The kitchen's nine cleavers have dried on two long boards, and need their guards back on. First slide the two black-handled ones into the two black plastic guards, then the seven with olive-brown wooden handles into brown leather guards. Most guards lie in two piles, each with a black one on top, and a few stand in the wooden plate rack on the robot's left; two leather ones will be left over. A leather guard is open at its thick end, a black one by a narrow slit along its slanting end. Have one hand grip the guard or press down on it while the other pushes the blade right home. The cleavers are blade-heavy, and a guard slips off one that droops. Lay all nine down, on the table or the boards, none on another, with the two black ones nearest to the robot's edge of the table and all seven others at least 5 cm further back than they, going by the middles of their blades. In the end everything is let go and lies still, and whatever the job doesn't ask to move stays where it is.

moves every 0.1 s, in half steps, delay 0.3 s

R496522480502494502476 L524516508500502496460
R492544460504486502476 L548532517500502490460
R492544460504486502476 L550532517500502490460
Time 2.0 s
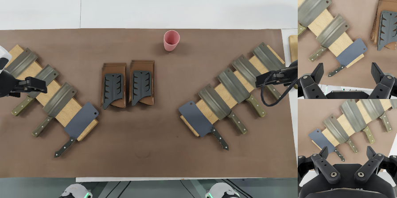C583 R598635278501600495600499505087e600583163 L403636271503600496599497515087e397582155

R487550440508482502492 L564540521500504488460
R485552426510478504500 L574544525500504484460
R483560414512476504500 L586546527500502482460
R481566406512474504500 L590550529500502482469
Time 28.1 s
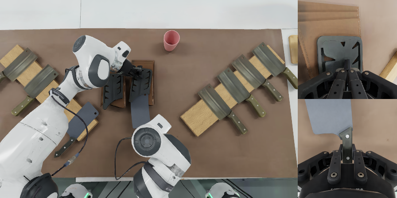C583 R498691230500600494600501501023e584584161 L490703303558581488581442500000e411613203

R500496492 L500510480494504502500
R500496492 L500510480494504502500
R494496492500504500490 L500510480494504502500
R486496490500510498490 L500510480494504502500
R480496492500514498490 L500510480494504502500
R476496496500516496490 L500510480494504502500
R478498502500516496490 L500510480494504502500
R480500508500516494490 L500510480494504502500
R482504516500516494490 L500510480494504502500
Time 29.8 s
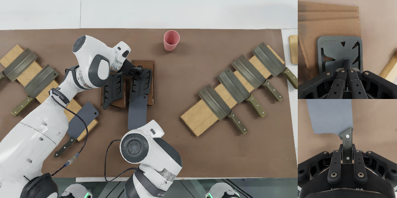C583 R491690227501600494599499489023e582585164 L490703303558581488581442500000e411613203

R499516550500508496490 L500510480494504502500
R501514544500508496490 L500510480494504502500
R501514542500508496490 L500510480494504502500
R501516544500508496490 L500510480494504502500
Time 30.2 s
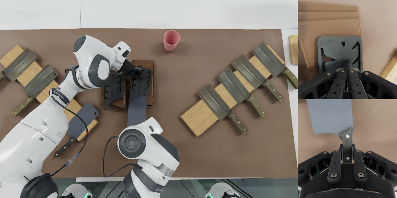C583 R490691230501600494599498487023e581586166 L490703303558581488581442500000e411613203

R503516542502506496490 L500510480494504502500
R503516542500506496490 L500510480494504502500
R503516544500506496490 L500510480494504502500
R501516542500508496490 L500510480494504502500
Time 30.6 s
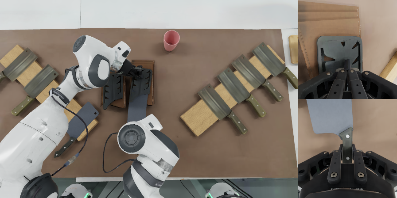C583 R490691233501600494599498487023e580587169 L490703303558581488581442500000e411613203

R502514536500506496490 L500510480494504502500
R502514530502506496490 L500510480494504502500
R502512528502506496490 L500510480494504502500
R502512526502506496490 L500510480494504502500
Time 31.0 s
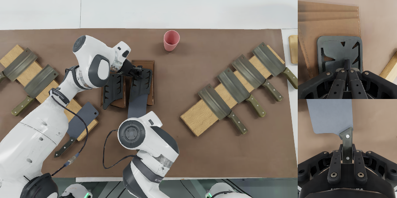C583 R490692235501600494599498486023e580588170 L490703303558581488581442500000e411613203

R502512526502506496490 L500510480494504502500
R502512526502506496490 L500510480494504502500
R502512524502506496490 L500510480494504502500
R500510522 L500510480494504502500
R500508514 L500510480494504502500
R500504508 L500510480494504502500
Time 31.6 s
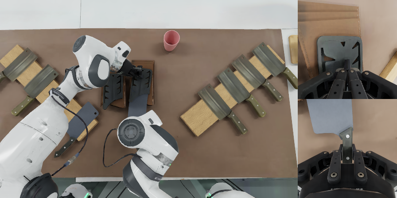C583 R490692237502600495599497485023e580588172 L490703303558581488581442500000e411613203

R502504506 L500510480494504502500
R502504504 L500510480494504502500
R504504504 L500510480494504502500
R504504504 L500510480494504502500
